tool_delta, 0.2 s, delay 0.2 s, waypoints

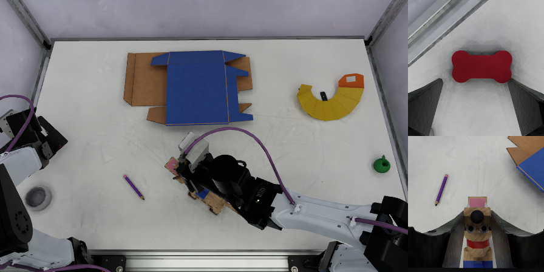R -65 725 259, -77 32 56, 59 1 81, 32. L -486 844 342, -54 73 41, 63 3 78, 87. Camera 869, -1 91 42, 100 1 0

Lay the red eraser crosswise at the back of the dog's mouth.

R500501500499500500494 L511509515497500499501
